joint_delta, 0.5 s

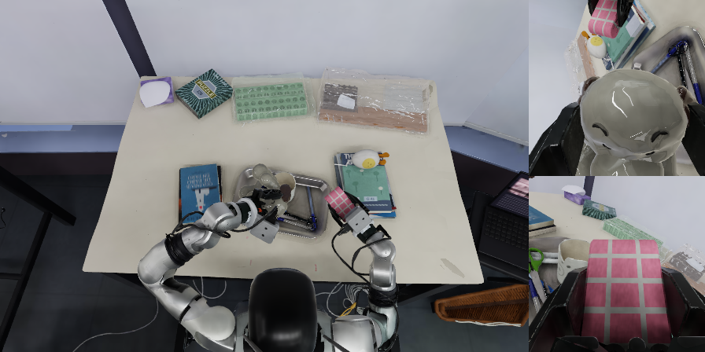R joints -16 -28 -19 -29 12 34 44, 338 -153 189, 82 56 -11, 56 -77 32, 50. L joints -85 69 -43 -25 -20 18 -56, 295 16 262, 41 -70 -58, -51 35 -78, 63. Camera -29 23 1052, 45 3 -89, 2 -100 -2

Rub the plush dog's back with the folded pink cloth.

R491466491532547325638457 L451457511529463581496460
